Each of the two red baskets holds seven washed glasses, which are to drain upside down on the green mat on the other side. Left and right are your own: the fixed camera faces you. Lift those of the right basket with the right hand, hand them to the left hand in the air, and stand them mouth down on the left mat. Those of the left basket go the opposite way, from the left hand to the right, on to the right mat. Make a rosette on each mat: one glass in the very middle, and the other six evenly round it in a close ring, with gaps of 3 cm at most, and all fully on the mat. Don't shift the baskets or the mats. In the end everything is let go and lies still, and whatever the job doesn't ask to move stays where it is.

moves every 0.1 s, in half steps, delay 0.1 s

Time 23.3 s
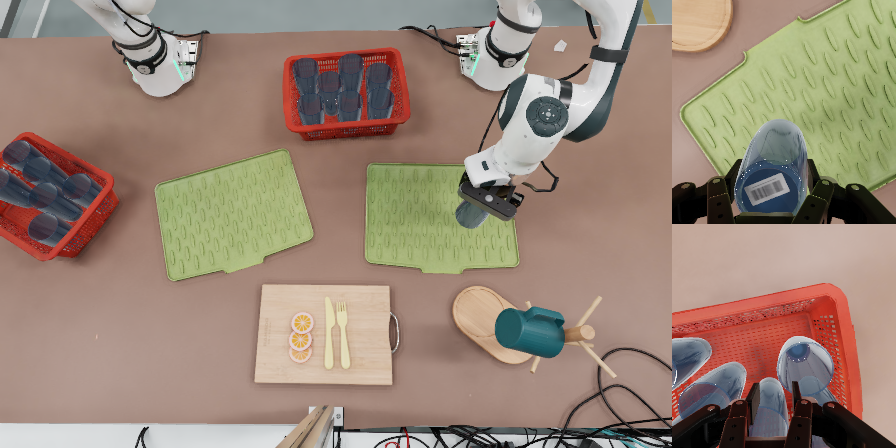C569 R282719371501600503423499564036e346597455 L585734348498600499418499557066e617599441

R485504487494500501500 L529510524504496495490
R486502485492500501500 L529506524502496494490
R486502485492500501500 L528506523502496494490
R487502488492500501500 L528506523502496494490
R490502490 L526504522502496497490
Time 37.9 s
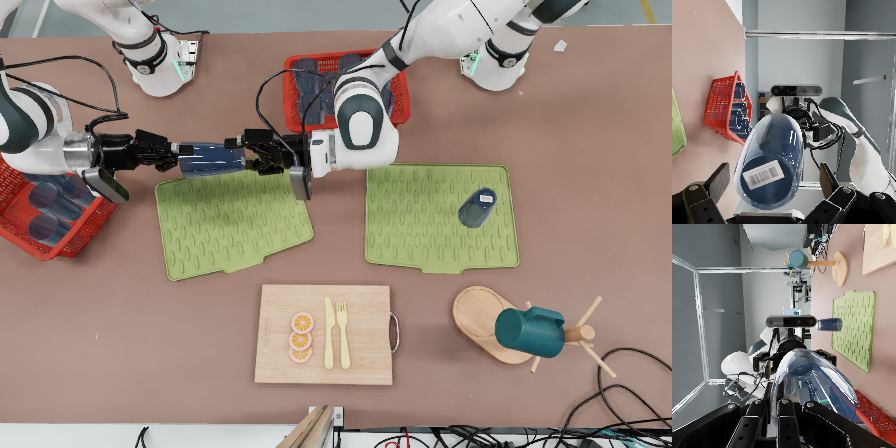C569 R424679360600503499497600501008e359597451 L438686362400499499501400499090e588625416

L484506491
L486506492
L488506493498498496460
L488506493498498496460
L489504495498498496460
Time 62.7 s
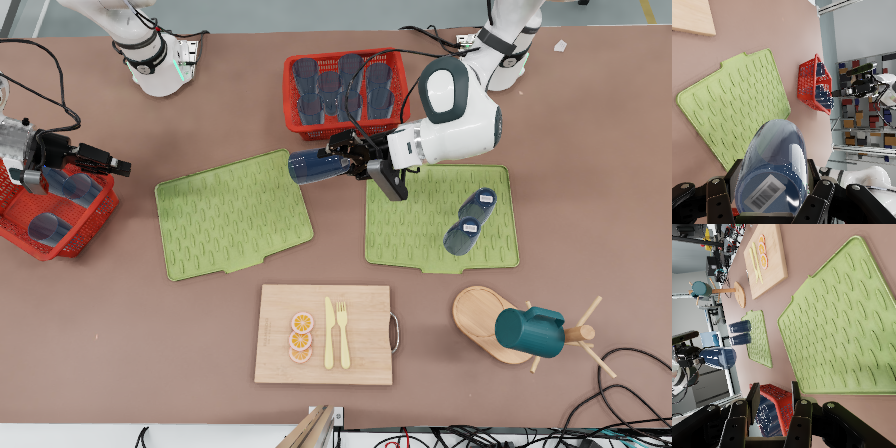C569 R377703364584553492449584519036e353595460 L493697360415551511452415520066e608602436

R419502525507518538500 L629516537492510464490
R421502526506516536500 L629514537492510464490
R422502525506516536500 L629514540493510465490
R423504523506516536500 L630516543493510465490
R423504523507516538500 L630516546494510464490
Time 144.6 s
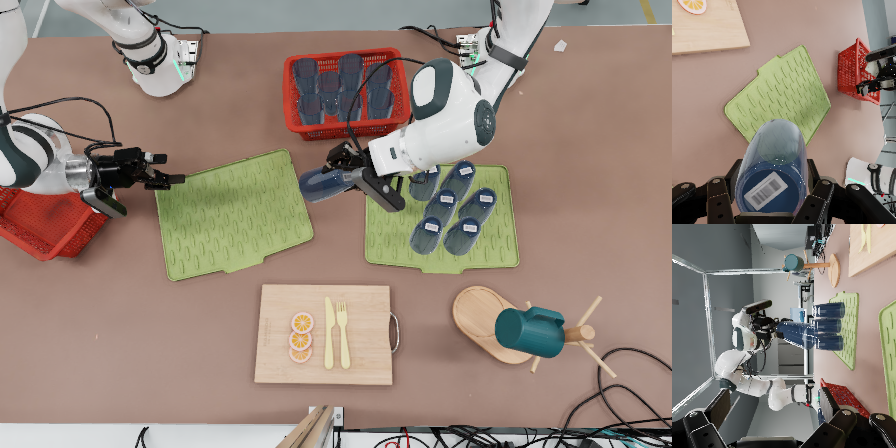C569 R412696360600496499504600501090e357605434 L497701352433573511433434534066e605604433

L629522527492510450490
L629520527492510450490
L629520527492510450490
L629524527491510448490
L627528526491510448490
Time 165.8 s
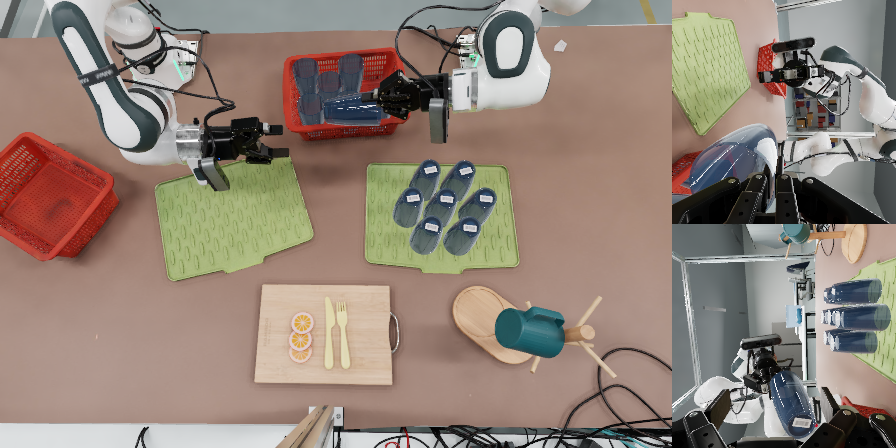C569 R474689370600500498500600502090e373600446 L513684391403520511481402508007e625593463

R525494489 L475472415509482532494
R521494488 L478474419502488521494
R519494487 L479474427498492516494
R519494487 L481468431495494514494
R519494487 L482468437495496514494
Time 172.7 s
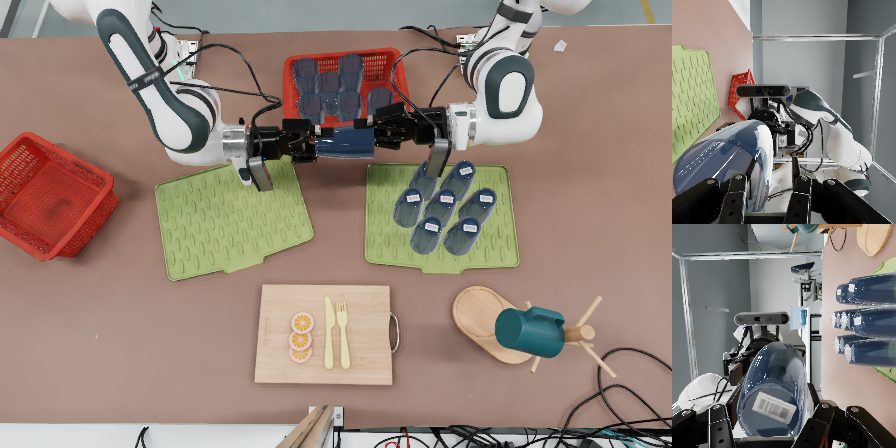C569 R498688369600498497502600500066e382605440 L508678369400503501497400500036e614596450

R392502505 L590514516495506489500
R379500513 L588520535490512483500
R374500517496492509490 L571522549483518475500
R375496522493488517490 L551524555481520469500
R381492524487484528490 L537528554477522463500
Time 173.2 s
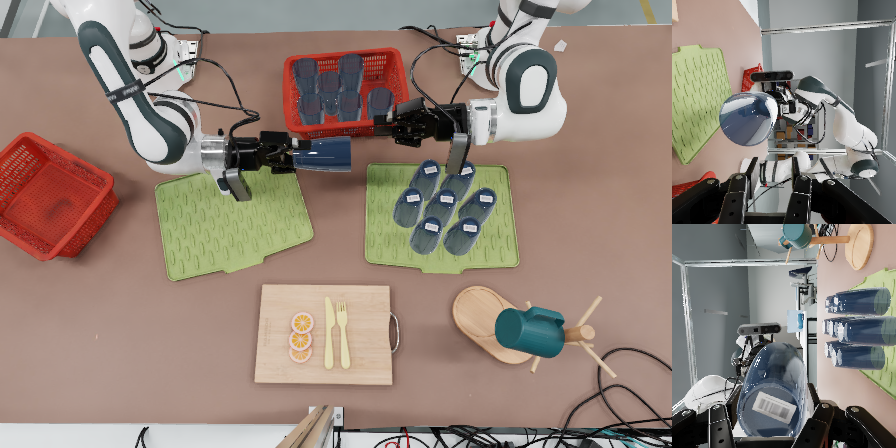C569 R484693364600500497500600500066e378605439 L519681374401511507489401506036e619595453

R386488523486480537490 L527532555476522462500
R390490521486480542490 L521532553477524461500
R394494516487480548490 L518534553478524459500
R397496512487482548490 L518534550481522459500
R398500507486482549490 L516534549481520459500
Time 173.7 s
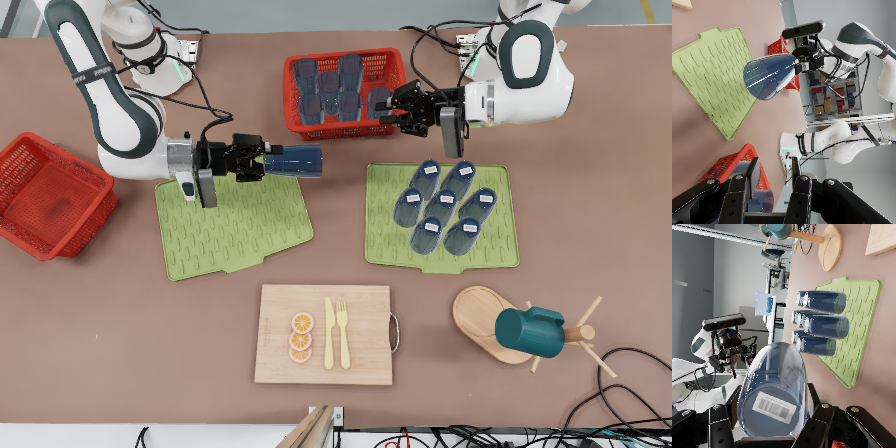C569 R467696363597524507478596486066e373601443 L521686384408535519470408527036e624593461

R398504504487482548490 L518534550481520459500
R397506502487482548490 L518534550479520457500
R397506502487484548490 L519534549478520459500
R396508500486484547490 L520534547478520459500
R394508502485484548490 L520534547478520459500
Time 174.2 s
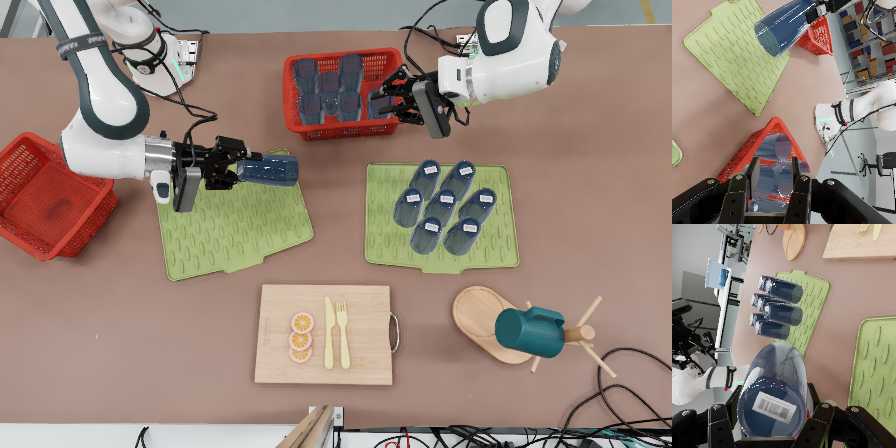C569 R453700360584552514453583470066e370599448 L521691395423559524456424547036e626593468

R394508502486484549490 L521534545478520459500
R393506501486486549490 L520534544478520459500
R393506501486486549490 L520532544478518459500
R390506501486486549490 L521532543478518459500
R390506501486486549490 L519532541476518458500
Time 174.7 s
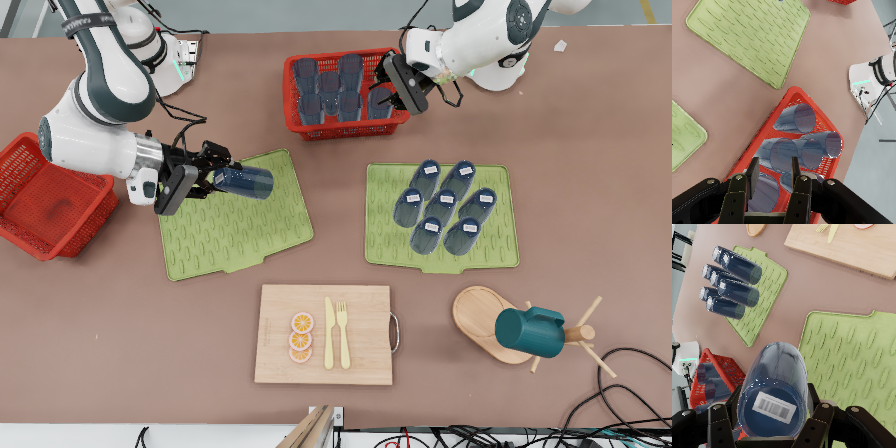C569 R438705357562577516436561454066e369598450 L522696405444579524449444566036e627593474

R390508501485488548490 L520532540476518458500
R390510501485488548490 L519532539475518459500
R392514505485488548490 L520532537475518459500
R394518506483488550490 L521532535475518459500
R400526508483488550490 L521532535475518459500
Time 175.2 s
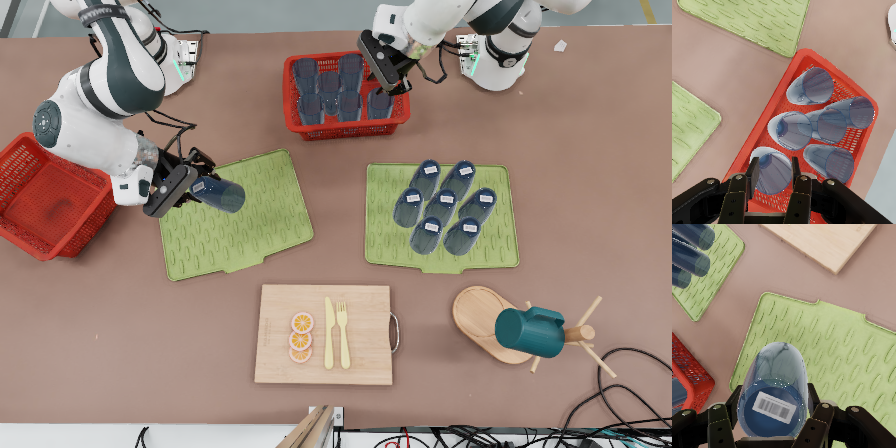C569 R423709353536593511429535439066e369597451 L522701416469594517451469581036e626593478

R403534513483488550490 L521530533475518459500
R408548517485488548490 L520530537477516461500
R411560519484490545490 L520530540477516461500
R422570522490494535490 L518536543484510468500
R432574522493498522490 L515538543489504477500
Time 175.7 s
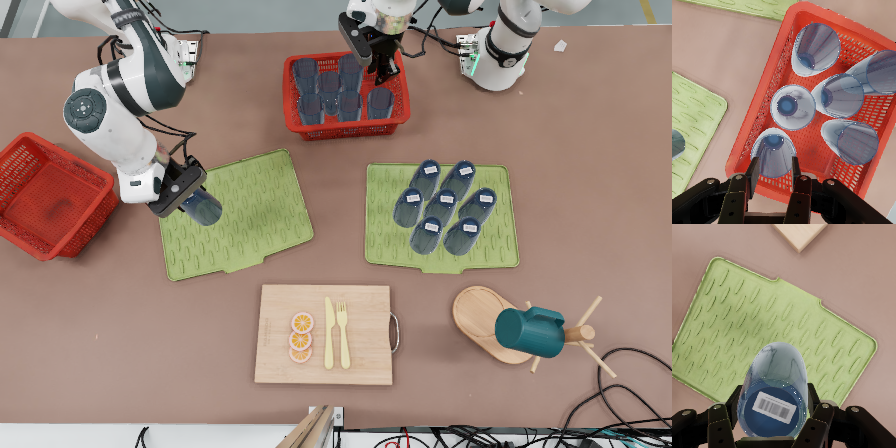C569 R411717350508600502430507429066e370598451 L523707427491600503460494591036e624594481

R441562519498502516490 L514534528495500484500
R445554517499504512490 L515538516498496489500
R448546514500504510490 L514538505499496492500
R448538514501504508490 L510540503499494494500
R447534515501504508490 L506538502499494494500
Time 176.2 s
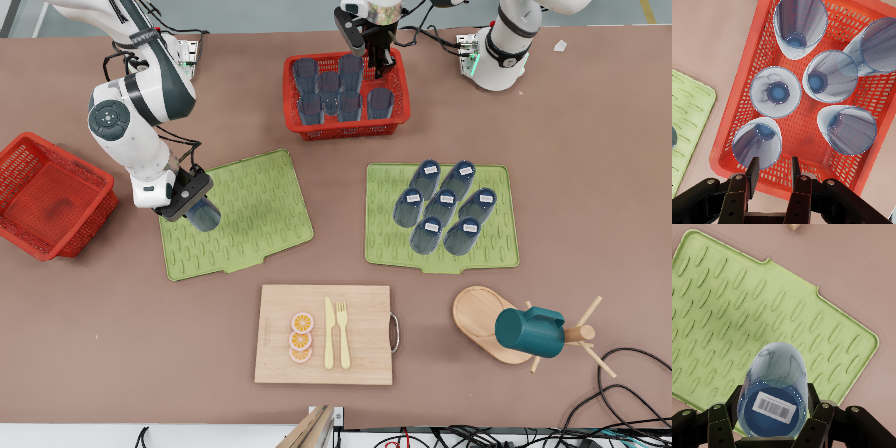C569 R408728351503600500431502427066e371599447 L525712435498600500463499593036e623594483

R448526514501504508490 L504534501499494494500
R449522515500504507490 L501530496501494496500
R449520515500504507490 L499530492501494496500
R451518516500502507490 L498532489501494496500
R451520516501502508490 L498534489501494496500
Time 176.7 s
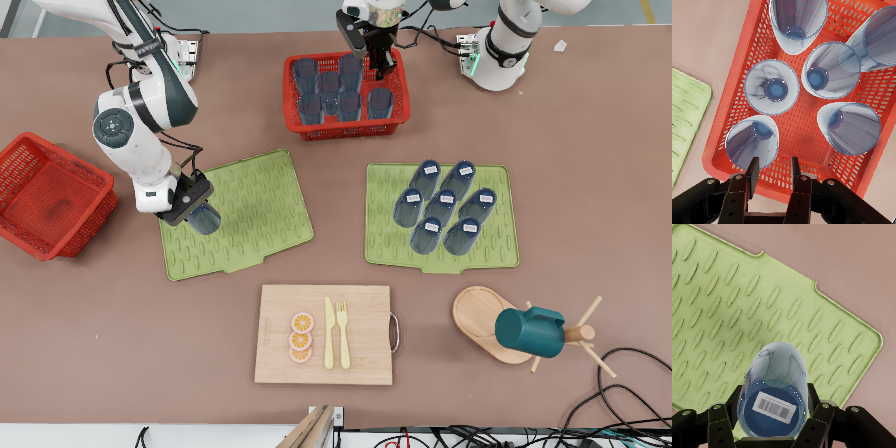C569 R407733351503600500431502428066e372600445 L525715436498600499463500593036e623594483

R453518517501502508490 L498534489502494494500
R453514517501502508490 L498528489502496494500
R454508516500502507490 L499522487501496496500
R454504516500502507490 L498516486499496494500
R454502516500502507490 L499514487499496494500
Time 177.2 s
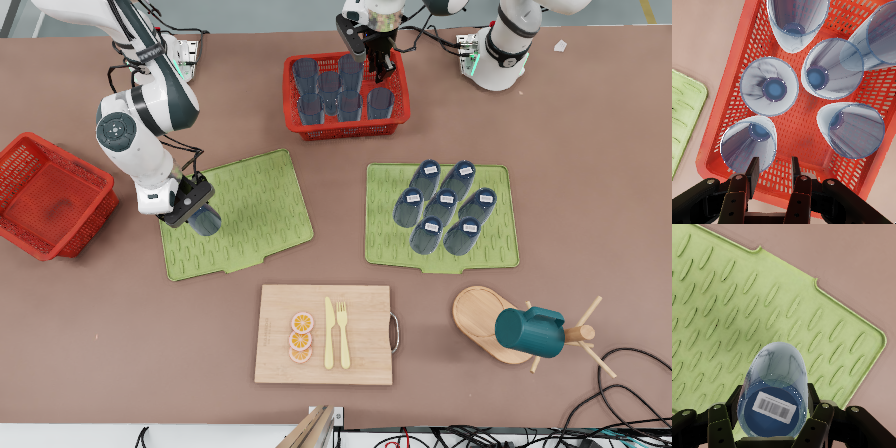C569 R406736351503600500430502428066e373601444 L525718437498600500463499593036e622594482

R455500517501502508490 L501514486499496494500
R454500518501502508490 L501514486499494494500
R461498516501502506490 L499512487501496496500
R474494515 L495508489
R488490513 L494502491
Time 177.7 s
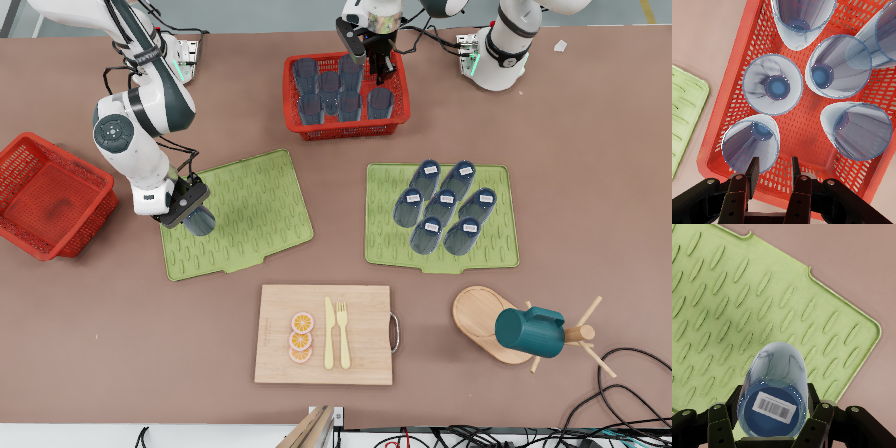C569 R401737352500600500431500428066e372601444 L526720436500600499461501592036e621594480

R497486510 L495498494
R502486507 L497496498
R504490505
R505496504 L502496501
R504502501 L504498501
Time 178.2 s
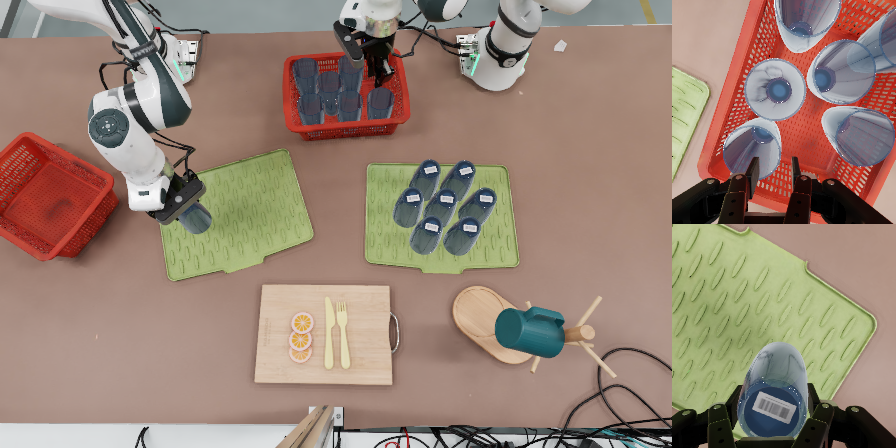C569 R400736353500600499430500429066e371600446 L525720435500600500461500592036e619593479

R504504501 L504498501
R506504499 L504498501
R506504499 L504498501
R504504498 L504498501
R502504497 L504498501
R500504497 L504498501
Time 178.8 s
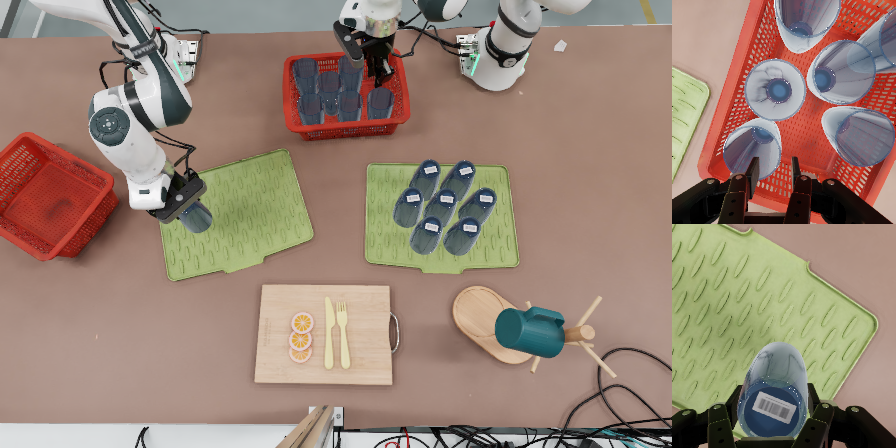C569 R400735353500600499430500429066e371600446 L525720435500600500461500592036e619593479

R500504497 L504498501
R500504497 L503498502
R500504497
R500504497
R500504497
R500512497 L502510501
R497522498500500497490 L503524502
R497526498 L503540502
R496528495 L500554503
R496526495 L495566504
R496522495 L490572503
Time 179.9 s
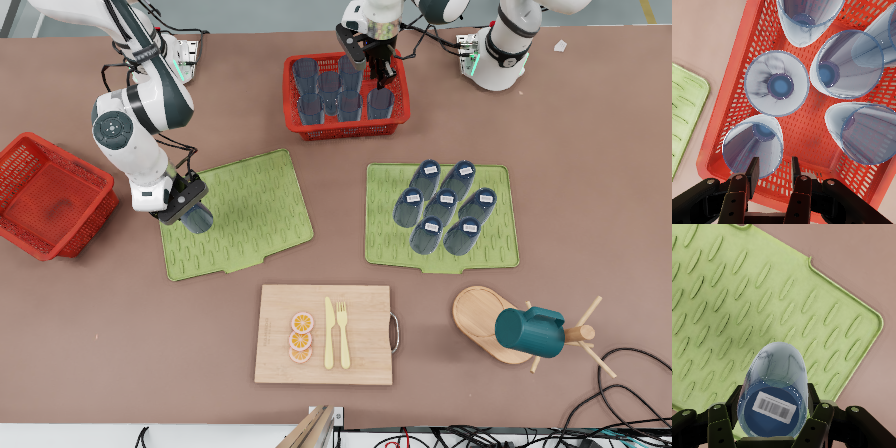C569 R400738354500600500430500429066e371600444 L527723435501600499461501592036e618593478

R498514496 L489572502
R499508494 L489572502
R499504494 L489562502
R499504494 L489554502
R499504494 L489538502
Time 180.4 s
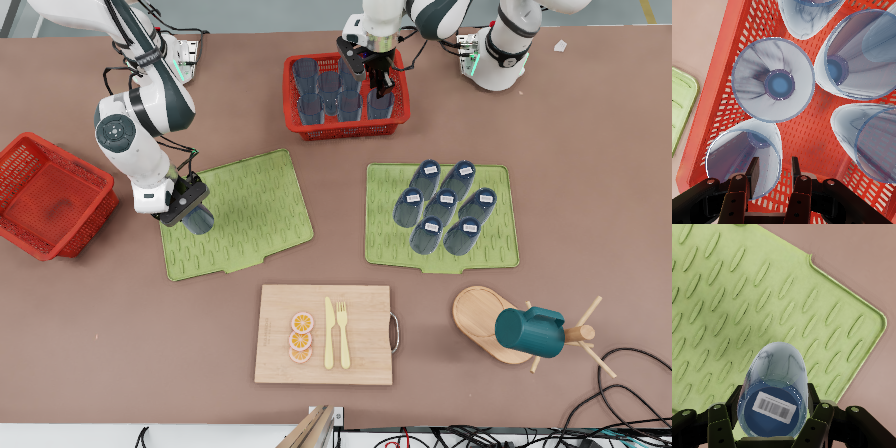C569 R400740354499600500430500429066e372601443 L527732435501600499461501592036e613594472

R499504494 L489526502
R498502496498500496515 L489518502
R498502499500500497515 L490514500
R500492500500500497515 L490514500
R500484500500500500512 L492514501
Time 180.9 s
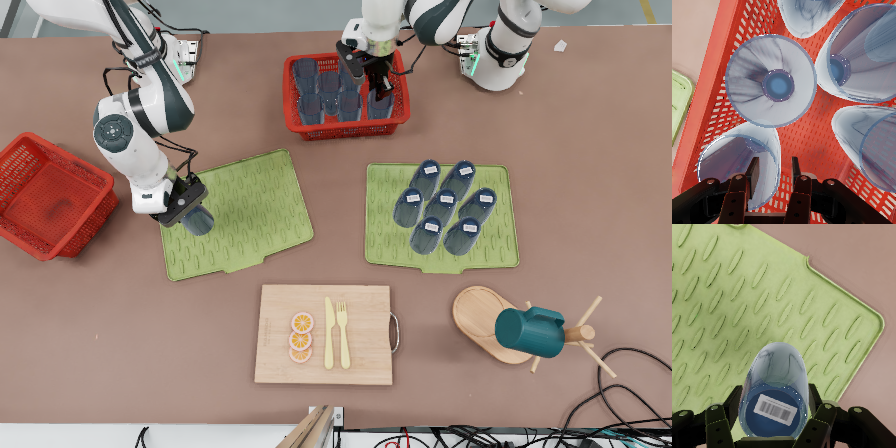C569 R400740353501600499430500429075e372601443 L526735435501600499461501592036e611594470

R502470504 L496514502502498501464
R504456505 L499510502502498501464
R504434505 L500504500500500500465
R502418507 L500500500500500500483
R503400510 L500498500500500500492
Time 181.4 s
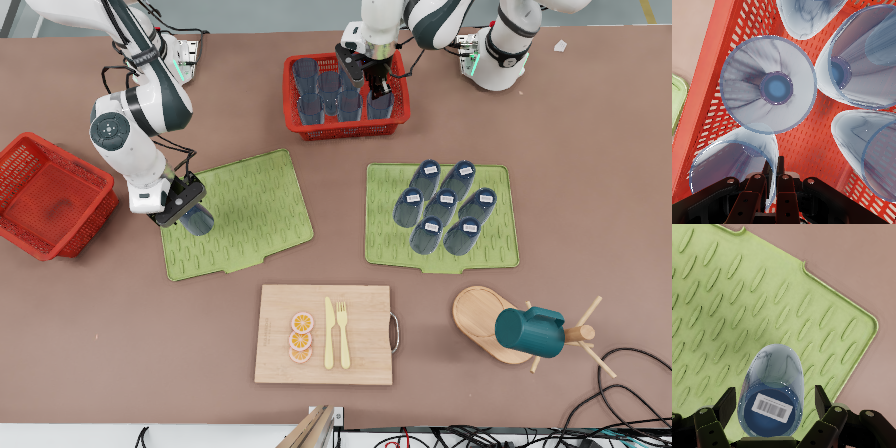C569 R400737352501600498429499429081e371600445 L525737435500600500460500592009e609594468

R505390514 L500498500500500500492
R514388515 L502484501500500500492
R521390518503500500500 L502470501
R530404520505502496509 L502442501
R538416523507506490509 L502418501
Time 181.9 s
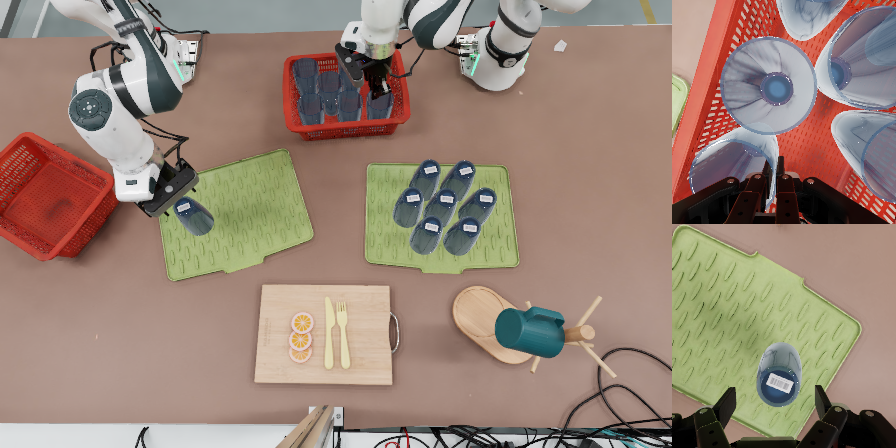C569 R402721352502600498430500429081e368597452 L525736435500600500460500592008e610594469

R541432522511508485509 L503392502
R541444522511510481500 L505376504
R535454520513508482500 L506380505
R533460519511506481500 L508378509
R533462519511506481500 L508380513
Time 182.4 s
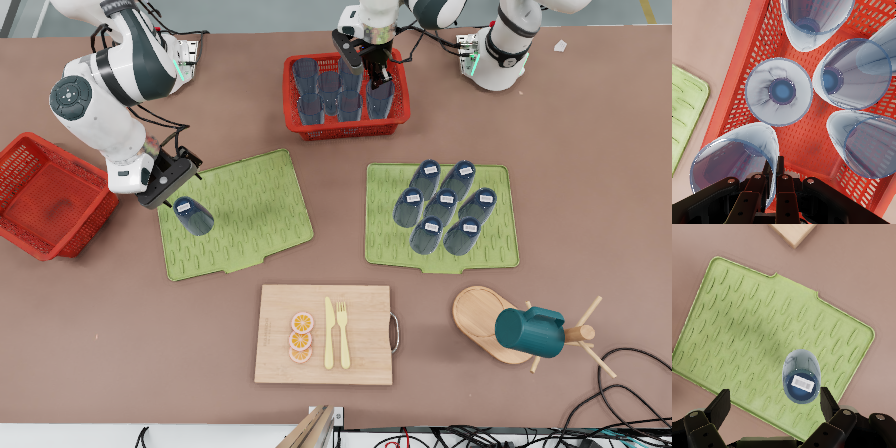C569 R409713354513599502426511433090e367596456 L524722434501600499459502591008e616593477

R530462517511506481500 L507384515503504502492
R531462518513506479500 L505382511505506504492
R534462518514506478500 L501380508505506504492
R531466518513506479500 L501390508506506505492
R536466519514506478500 L496400495508502509492
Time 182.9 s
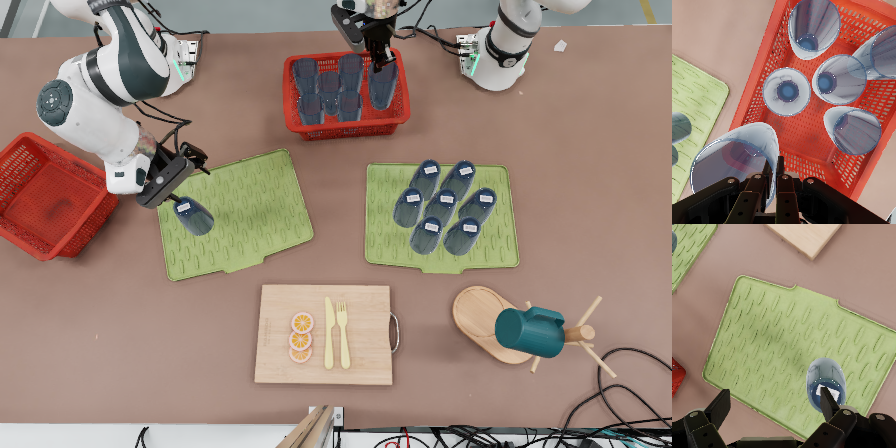C569 R416710355526596506425525438090e367596456 L525705432502600497458503591008e623594484

R543466519515508473500 L494408481512500514492
R547466520516508472500 L491424471519494524492
R550466519517510470500 L492438467526488532492
R551466518517510470500 L492450467529484538492
R553468516516508467500 L490458466526482542492
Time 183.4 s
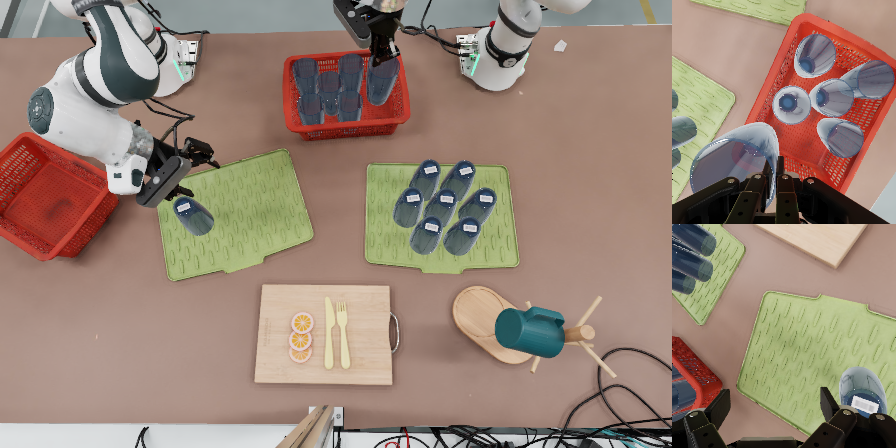C569 R424707358544589510426542447090e367596456 L523694425492600505452492587008e626594484

R554470517516508467500 L488464466525480543492
R553474516516508467500 L488468469525480543492
R553478516518508469500 L488470469524480545492
R553480519518508469500 L486470468524480545492
R555482520518508469500 L485470467523480547492
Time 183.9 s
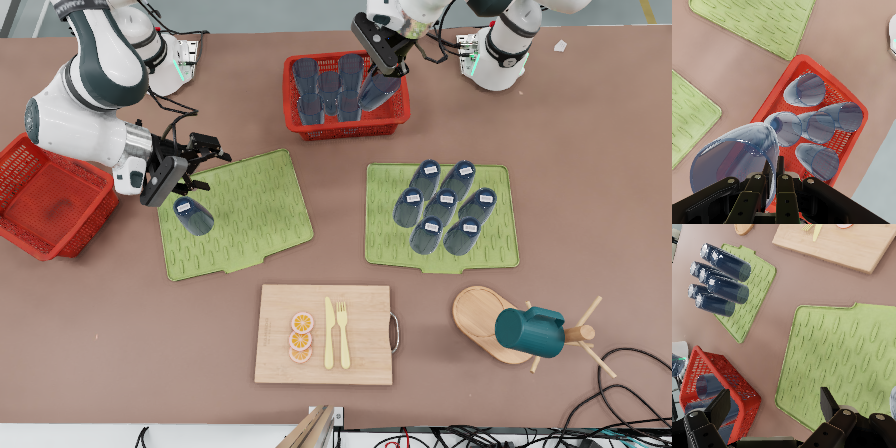C569 R434702359562577513433561457090e367596455 L521691416467593517443466575008e628594481

R555482520516508467500 L482470467523480547492
R553480522516508467500 L480470466523480547492
R553480522516508467500 L476472465526480546492
R555478523516508467500 L473472463526480546492
R558478523515506466500 L470474460524478545492
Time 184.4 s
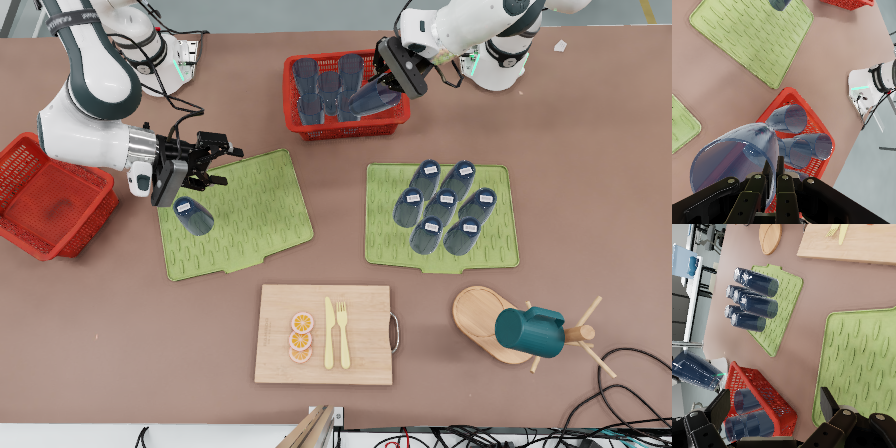C569 R444700361578562512444577469090e367597453 L520688407441578523444441558008e630594478

R559478524515506466500 L468474459523478547492
R559478524515506466500 L468474459523478547492
R561478525515506466500 L471472459523478547492
R561476525515506466500 L472470457523480547492
R559476524515506466500 L471466459523480547492
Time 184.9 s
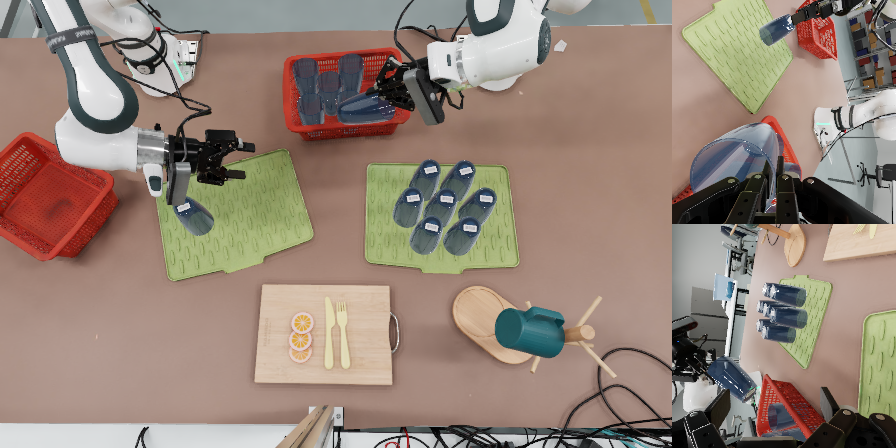C569 R453697363589544510459589480090e368597451 L517688398420557521453420537008e628593471

R561476522515506466500 L470464456522480548492
R561474522515508466500 L470462456522478548492
R562474523513508465500 L470462453521478550492
R561474525513506465500 L472460450519478549492
R561474525513506465500 L473460448519476549492
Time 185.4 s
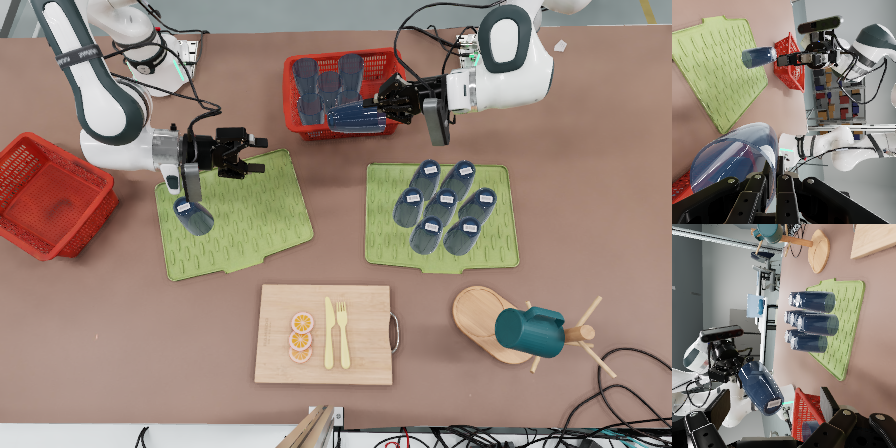C569 R463694365597524504476597491090e370599448 L514686389407533514470406515008e624593464

R564474525513506465500 L477460441517476547492
R565474523512506467500 L476458435516476546492
R551478522508502476500 L481462449508482536492
R543480522506498482500 L482460447501490526492
R537478517502498487500 L482458447496494519492
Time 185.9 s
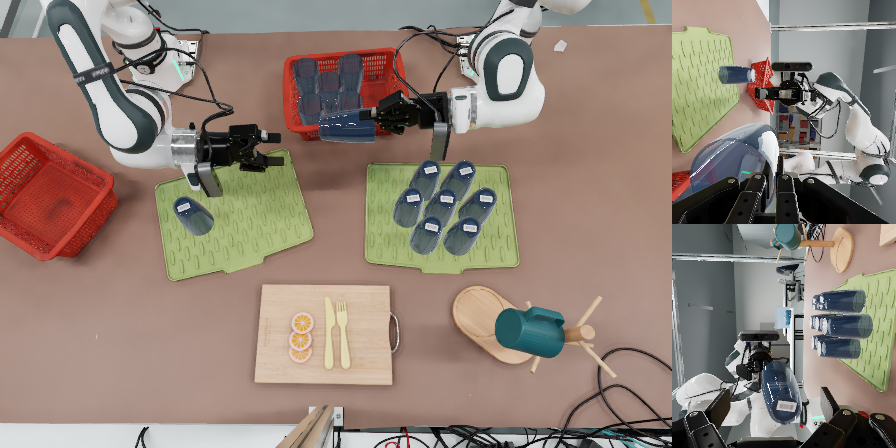C569 R472692367600507498493600499090e373600445 L511685381401512504488401498008e618594456

R535476516501498488500 L481452444495494516492
R534476518501496488500 L483454448494496515492
R530480517502496491500 L485456457495496514492
R527482517502496491500 L486458462497498515492
R527482515500496493500 L486460465498498513492
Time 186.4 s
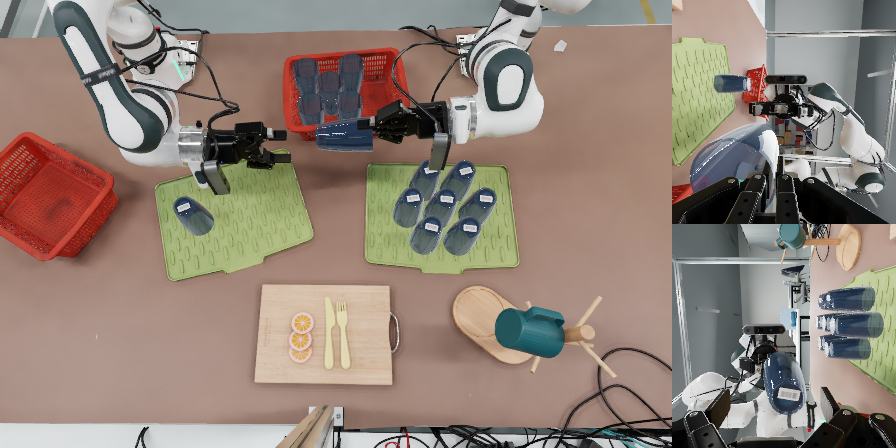C569 R475690367600504497496600500090e374601445 L510684375400509502491400499008e615595452

R528482516500496493500 L486460465498498513492
R528484516500496493500 L486460465498498513492
R528484516500496493500 L486458468498498513492
R525486513499494494500 L489460475499498512492
R521488513499494494500 L490460480499498512492
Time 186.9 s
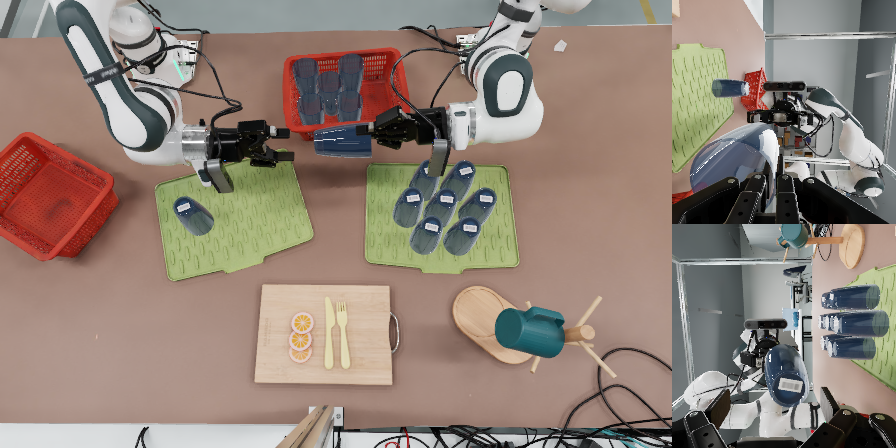C569 R477689368600502497498600501090e374601445 L509684371400509502491400499008e614596450

R519488511499496494500 L491460486499498512492
R517488510499496494500 L492462487499498512492
R519488511499496494500 L492462487499498512492
R517488510499496494500 L492462487496498512492
R512490504 L492466487497498510492
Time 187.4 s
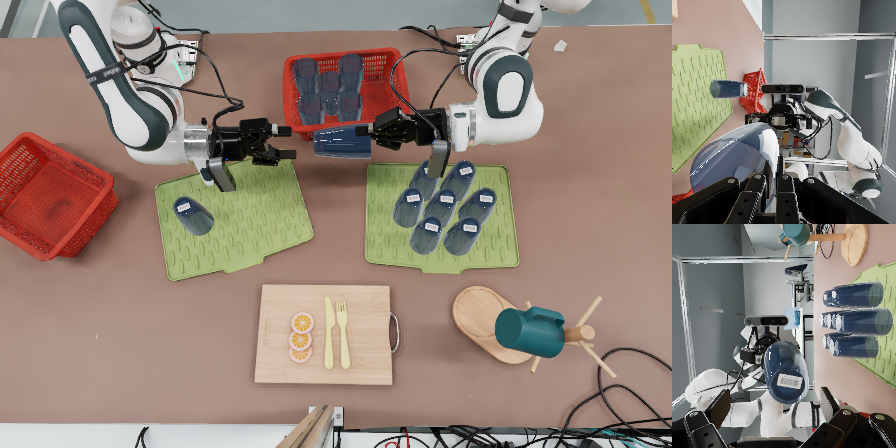C569 R479689369600501498499600501090e374601445 L508682370400507502493400499008e613596449

R506494499 L493478492498498506492
R502496494 L497488498
R499498494 L499496502
R499500494 L498500503
R498500496 L499500504
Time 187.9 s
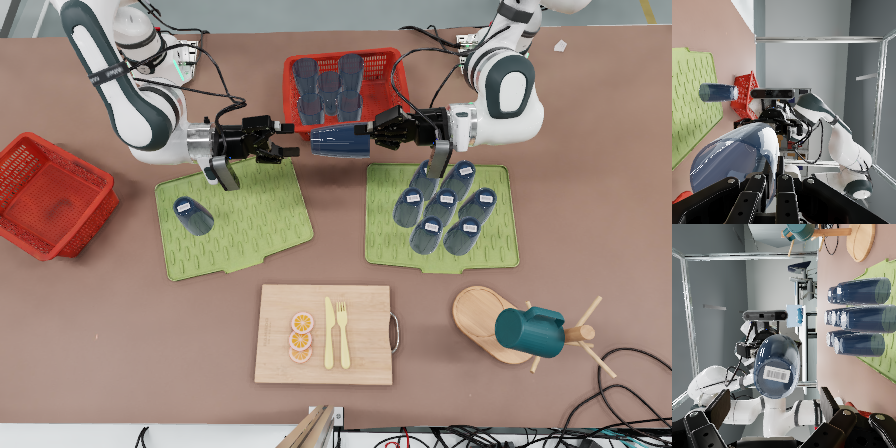C569 R480688370600500499500600501090e375601445 L508679369400504501496400499008e614596449

hold
hold
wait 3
R512500501
R526500499
R547500497
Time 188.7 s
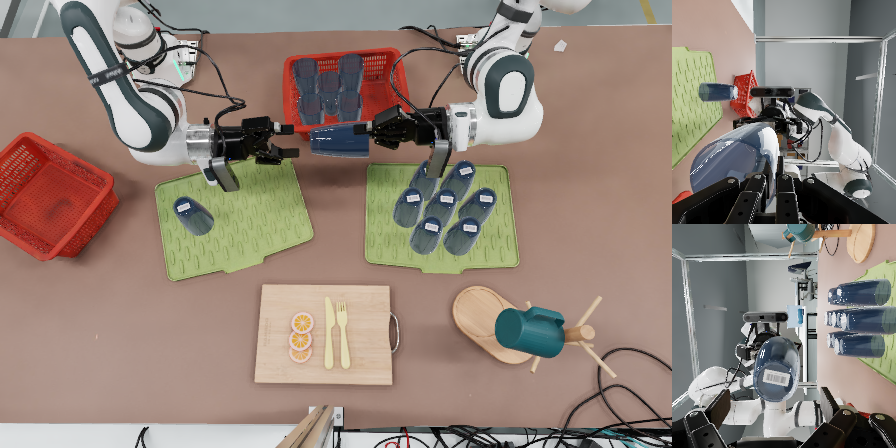C569 R480688369600500499500600501090e375601444 L508679369400504501496400499008e613596449

R565500496
R574504494
R576508494500502503500
R568508492
R559508491
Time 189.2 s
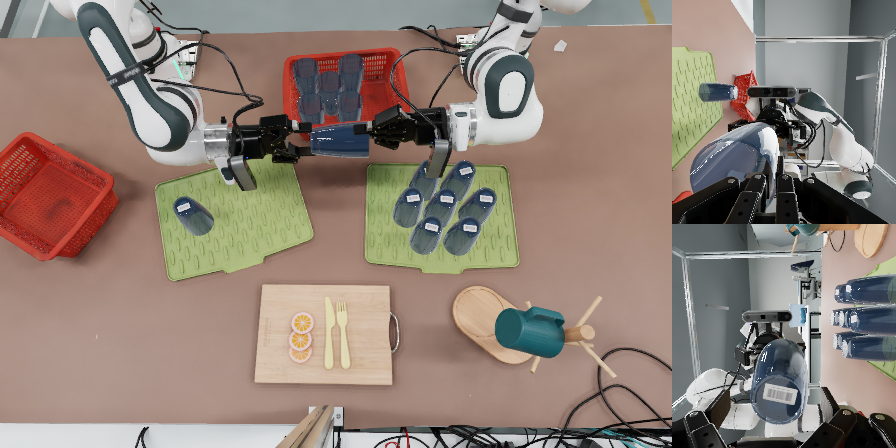C569 R491686369600498499502600501090e378603443 L508679369400504501496400500008e613596449

R544508490
R534506490
R523506492
R515506493
R508504496
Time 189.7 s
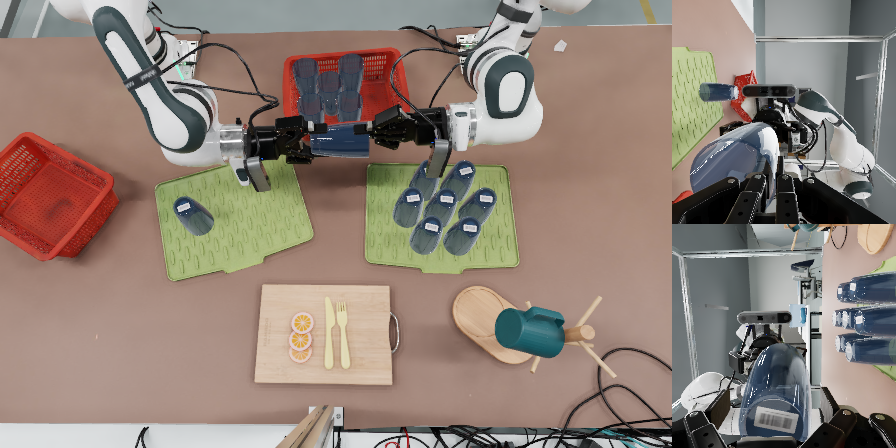C569 R497687369600498499502600501090e381605441 L508679369400504501496400500008e614596449

R507504498
R505504496499504504460
R507504498499504504460
R506502499499502504460
R502498501499500502460
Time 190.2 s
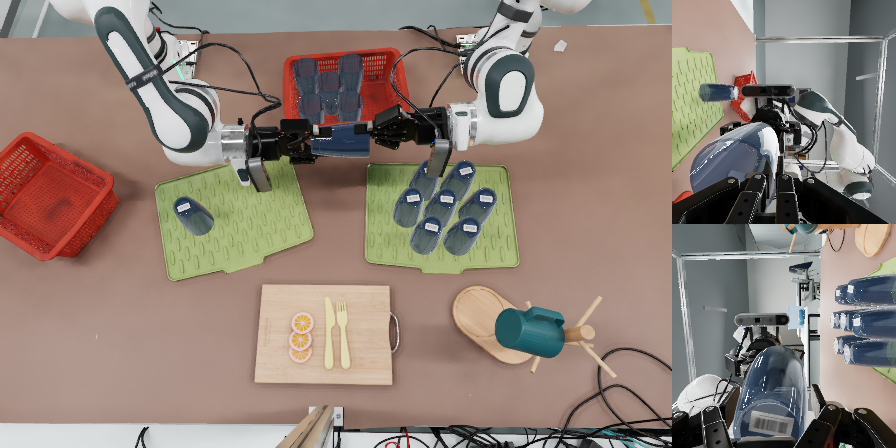C569 R498688368600499498501600501070e382605440 L508679369400504501496400500008e614596450

R500498500499500502460
R499500502499500502460 L497498500
R497500500499500502460 L496498502
L496498502
L496498502
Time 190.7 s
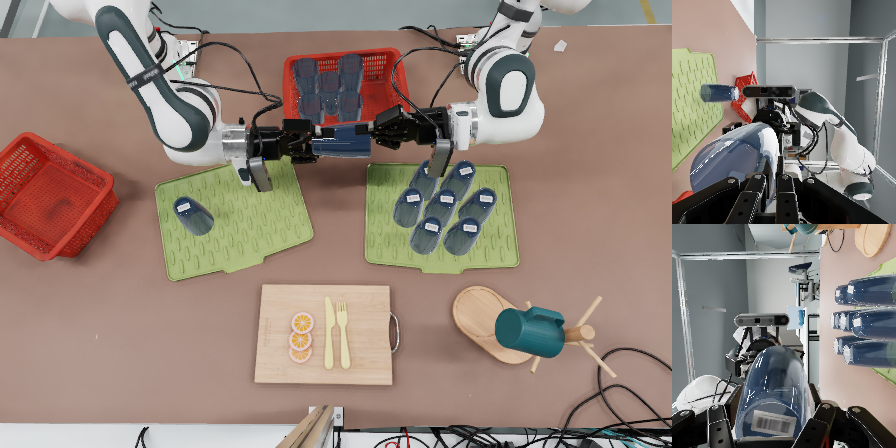C569 R499688368600499498501600501067e382605440 L508679369400504500496400500008e614596450

L496498502
L496498502
L497498500500502503528
L499498502500502503528
R484500501 L514498501500502503528
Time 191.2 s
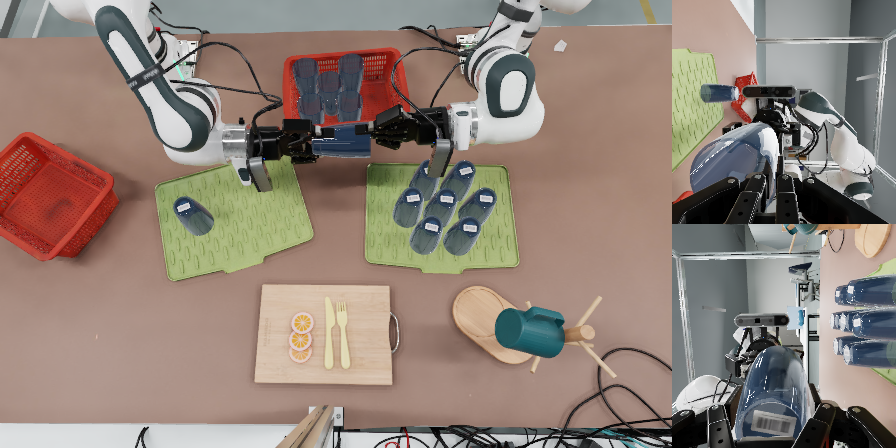C569 R499688368600500497500600500067e381605440 L508679369400504500496400500014e614596450

R470494503 L531502498500500500515
R446492505 L558506498
R424492509 L585510503
R404494509 L588520532493510490500
R392494508 L582528558487516483500
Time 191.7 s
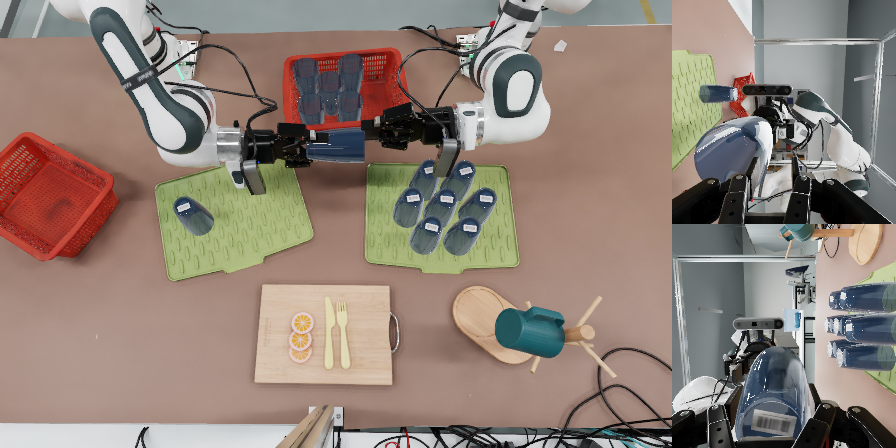C569 R494690366600502496498600499067e380604440 L513678369400504500496400500036e616595451

R392496505499492504490 L556530573478524476500
R398496504496488512490 L535532578474528471500
R408496500492484524490 L518536573470530466500
R420494498492480531490 L510540567467530464500
R428496494490480537490 L506542566466530462500
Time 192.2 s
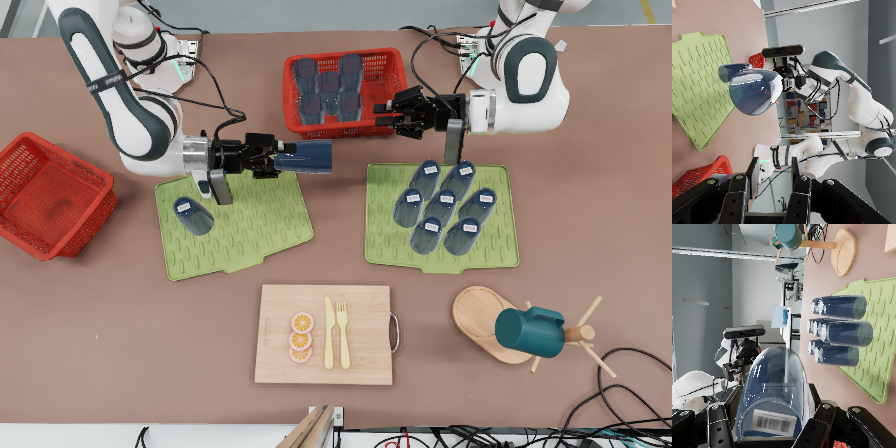C569 R476694362599512501488599494067e375602441 L519682381403519515484403515036e621594457

R435496484489480539490 L504544565466530462500
R438500479489480542490 L505544564467530464500
R439506478489482542490 L507542562468530462500
R438510477492482541490 L509542562468530462500
R438514477492482541490 L511540560470528460500
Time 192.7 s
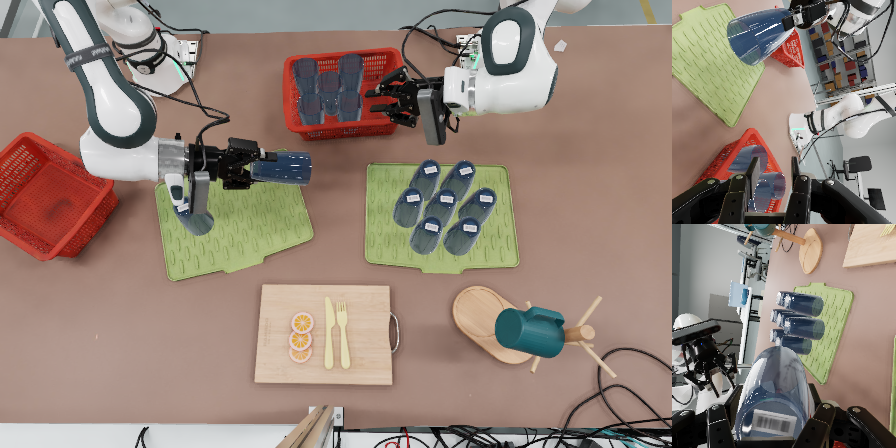C569 R463696358591540509463590479067e372600445 L516687394414543527470414541036e623593464

R437516478492482541490 L509540559470528460500
R438516477491482543490 L510538557471528462500
R438518477491482543490 L510538557471528462500
R439520478491482543490 L511538555471526462500
R439522478492484544490 L511538553468526462500
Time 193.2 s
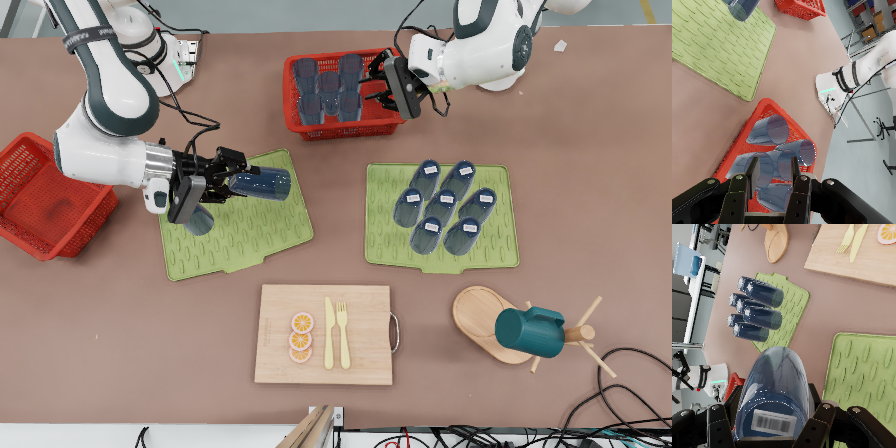C569 R451700351575565513443573463067e371600445 L515693407432566533464432564036e625593470

R439526478491484546490 L511538553468526462500
R439530475491484546490 L511538553468526462500
R439532475491484546490 L511536550468526462500
R437538474493484547490 L509536549467526464500
R437542471493486547490 L508534546467526464500
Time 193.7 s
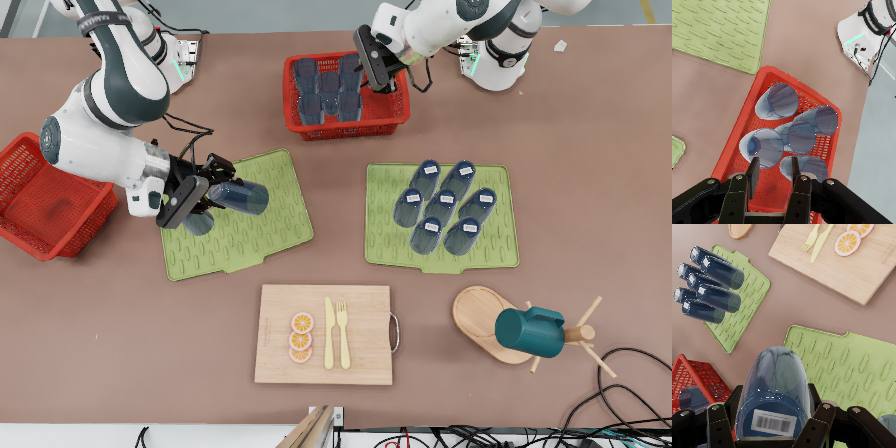C569 R439703346551585511431549447067e372600445 L513698420455585528467455583036e624593474

R440550471493486547490 L507534545469526465500
R440556471492486548490 L505532544469526465500
R442564475492486548490 L502530541469526465500
R442568477492486548490 L498526540467526464500
R443576483492488548490 L494528542469526465500
